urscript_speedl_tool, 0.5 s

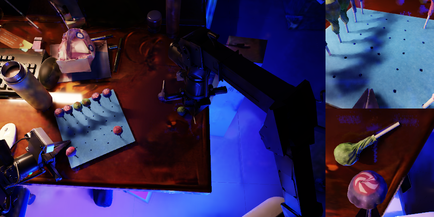R 89 703 306, 3 96 -27, 99 1 15, 2. L -281 750 228, 69 38 61, 66 0 -75, 0. Camera 766, 0 91 41, 100 0 0

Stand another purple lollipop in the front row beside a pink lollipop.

speedl(in_tool([0.000, -0.005, -0.002, 0.00, 0.02, -0.02]), a=5) # right
rq_move(255) # right
speedl(in_tool([0.000, 0.000, 0.000, 0.00, 0.00, 0.00]), a=5) # left
rq_move(255) # left
